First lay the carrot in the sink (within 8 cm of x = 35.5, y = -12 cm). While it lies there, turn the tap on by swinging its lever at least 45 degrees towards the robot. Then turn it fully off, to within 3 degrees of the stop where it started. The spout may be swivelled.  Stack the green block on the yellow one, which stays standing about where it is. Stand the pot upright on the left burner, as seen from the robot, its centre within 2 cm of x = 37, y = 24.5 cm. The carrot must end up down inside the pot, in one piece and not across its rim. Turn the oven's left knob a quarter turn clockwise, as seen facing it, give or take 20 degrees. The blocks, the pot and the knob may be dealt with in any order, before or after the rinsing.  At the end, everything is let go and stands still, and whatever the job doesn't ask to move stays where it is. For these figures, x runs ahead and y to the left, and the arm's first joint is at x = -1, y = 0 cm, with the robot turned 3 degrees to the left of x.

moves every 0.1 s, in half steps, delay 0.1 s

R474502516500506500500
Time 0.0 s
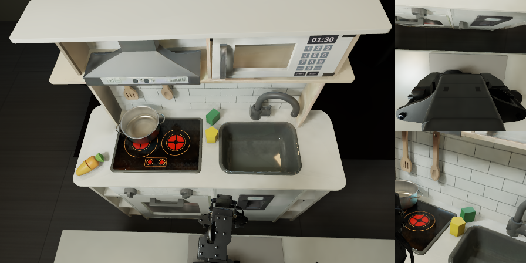C561 R506656276504599511400504500051

R450512530496514502500
R434514533494506502500
R432516534493506503500
R429518533493508503500
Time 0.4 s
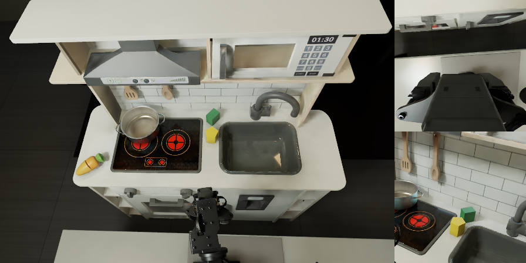C561 R497657280502600509401501512051

R447516525494504502500
R447516525494504502500
R436516529495514504500
R428518531494512502500
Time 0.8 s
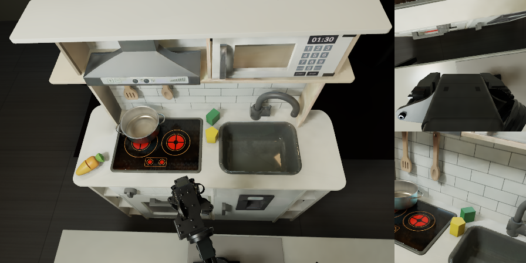C561 R486658286500600507402498521051

R447516523494506501500
R447518523494506501500
R438518527494514502500
R428520531494512502500
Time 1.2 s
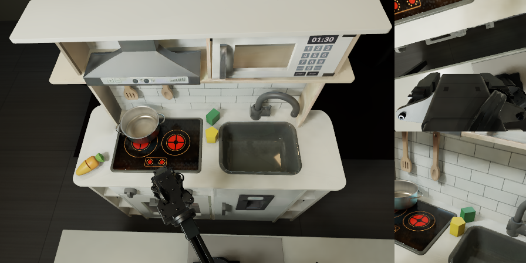C561 R475660292498600505405496530051

R446518521496508502500
R446520521494508502500
R437518525494514502500
R428522531494514502500
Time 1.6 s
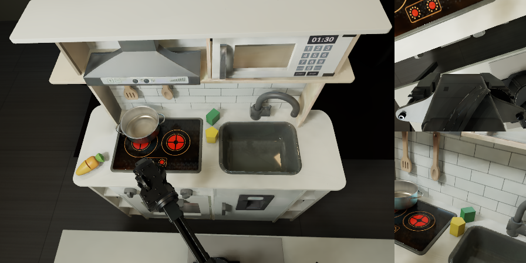C561 R465661297495600504408494539051

R445522519494508501500
R447522518494508501500
R435520526497512503500
R428524529494514502500
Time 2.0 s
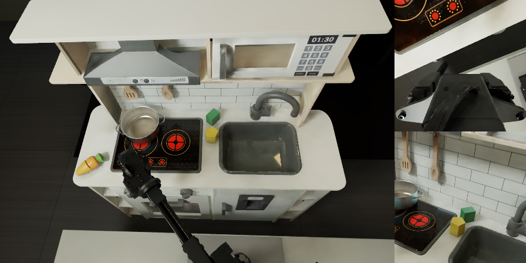C561 R454662303492600502412492547051

R448524516494510501500
R448524516496510500500
R436520523494514501500
R426526525492514501500
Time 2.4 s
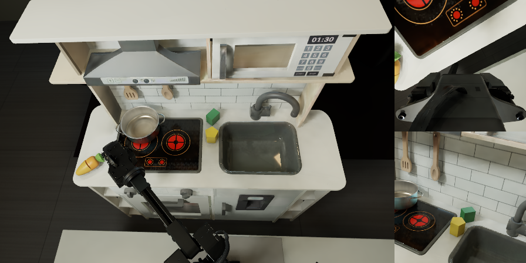C561 R443663308489599502418489556051

R452528514493508499500
R453526512492508497500
R441522519493514499500
R429528522494514501500
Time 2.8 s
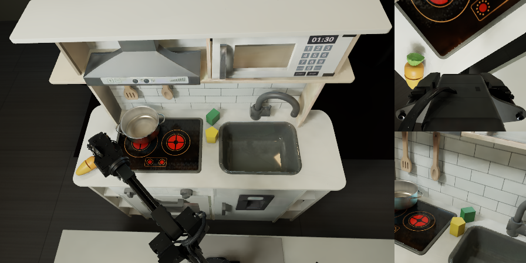C561 R432665314485599502424487564051

R449532513492510497500
R452530510492508497500
R449524513493510499500
R450526511493510499500
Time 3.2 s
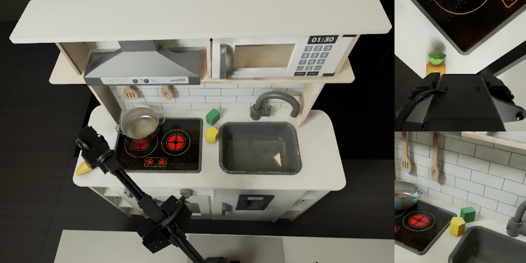C561 R421666320482598501430487570051

R457532507492508497500
R465526504495506498500
R476522499494502496500
R481526497494502496500
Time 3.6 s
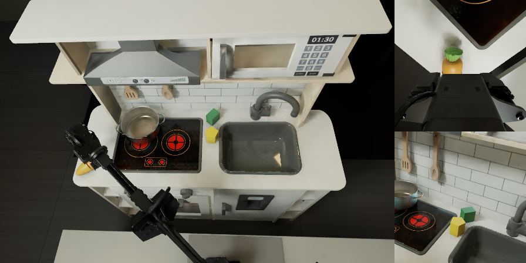C561 R415667323481598501434487574051

R481530495497502497500
R482528494
R482524494497502497500
R482524494497504497500
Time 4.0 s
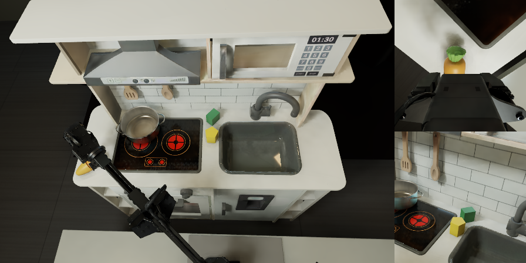C561 R413670324481598500435487575051

R484526498
R484524494
R490520491496500495500
R493518490496500495500
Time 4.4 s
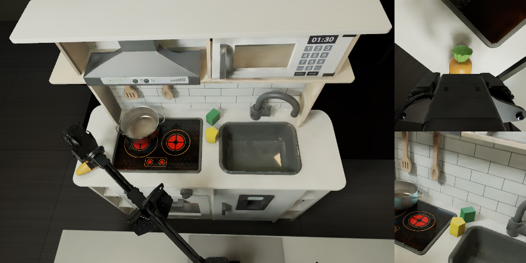C561 R411671325480598501437486576051

R493516490496500495500
R495514489496500495500
R496514491
R495510493
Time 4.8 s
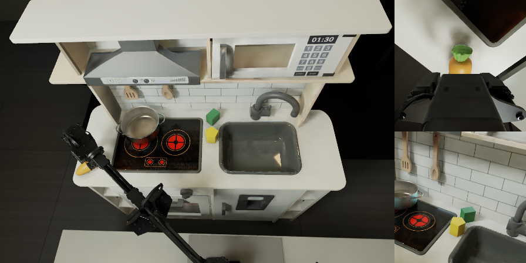C561 R410672324481598501437487576051

R498508496
R499504498
hold
hold
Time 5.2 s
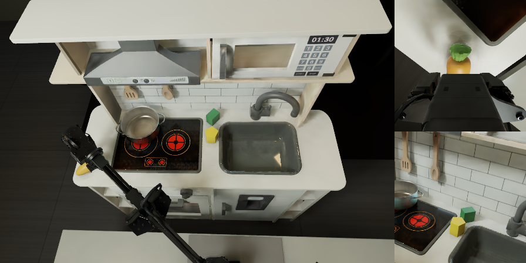C561 R410673324482598499436489576051

hold
R499516503503500501500
R498528505507498501500
R497532503
R494530501
R494520502
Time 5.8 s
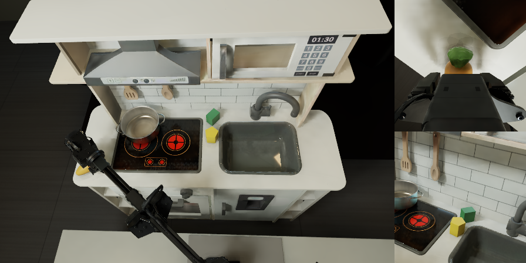C561 R409679324482598500437488577051

R496512502
R499506503503498501460
R501502502503498501460
R500500504503498501464
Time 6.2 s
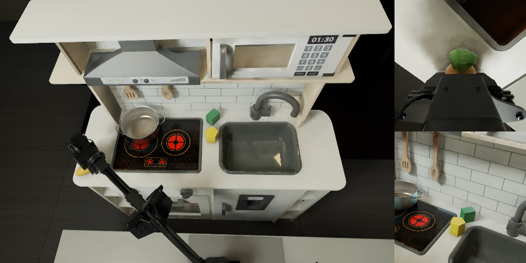C561 R408682324481598500437488577037

R500498504503498501464
R500498504503498501464
R508484508500500500490
R512466508500504500490
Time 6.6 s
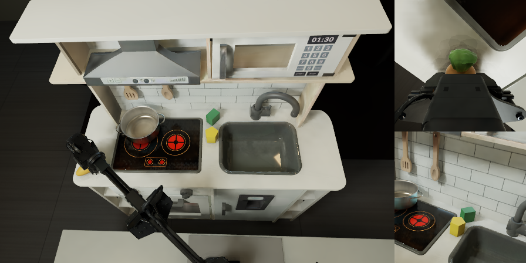C561 R408682324481598500437488577037

R512452503
R512440502498502501490
R508468503
R505500507
